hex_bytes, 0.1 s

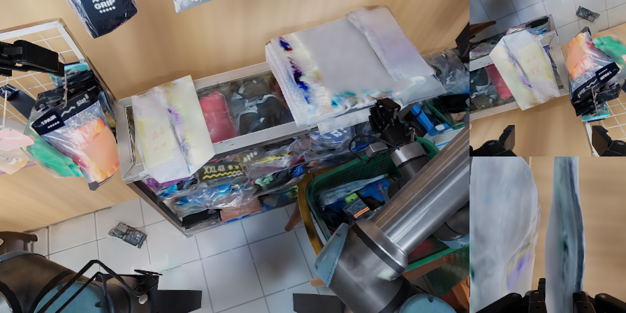R 378 692 510, -28 0 96, -4 -100 -1, 26. L -348 350 334, 4 88 48, -100 2 6, 88. Camera 776, -4 90 43, 100 4 0

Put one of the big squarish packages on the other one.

7B97CD805839802804FFF800800800800800800000
